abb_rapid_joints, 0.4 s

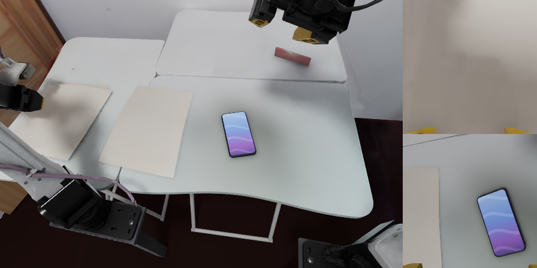R joints 40 87 108 -79 5 44, 271 -64 326, 46 29 -84, 0 -95 -33, 52. L joints 59 109 72 -39 23 55, 258 579 52, 45 0 -89, 1 -100 1, 32. Camera -77 -30 554, 51 17 -84, 20 -98 -8
T_ROB_R: MoveAbsJ [39.9,86.9,108.3,-78.7,4.9,43.8], vmax, fine, tool0;
T_ROB_R: g_MoveTo 51.9;
T_ROB_L: MoveAbsJ [58.7,108.7,72.1,-39.3,23.0,55.4], vmax, fine, tool0;
T_ROB_L: g_MoveTo 32.3;

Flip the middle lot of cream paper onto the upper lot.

T_ROB_R: g_MoveTo 51.4;
T_ROB_L: MoveAbsJ [63.1,119.8,82.7,-41.1,27.2,62.1], vmax, fine, tool0;
T_ROB_L: g_MoveTo 32.5;
